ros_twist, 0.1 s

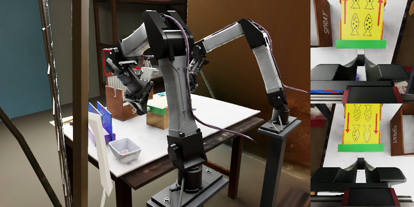R 365 -106 100, -7 79 -61, 100 8 -1, 22. L 351 156 105, 5 -65 -76, -100 -8 0, 22. Camera -345 777 427, 68 -67 -31, -71 -71 -1

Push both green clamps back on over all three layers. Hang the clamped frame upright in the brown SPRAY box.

right_twist: {linear: {x: 0.001, y: 0.005, z: -0.001}, angular: {x: 0.00, y: 0.00, z: 0.00}}
right_gripper: {position: 0.007}
left_twist: {linear: {x: 0.000, y: 0.000, z: 0.000}, angular: {x: 0.00, y: 0.00, z: 0.00}}
left_gripper: {position: 0.007}
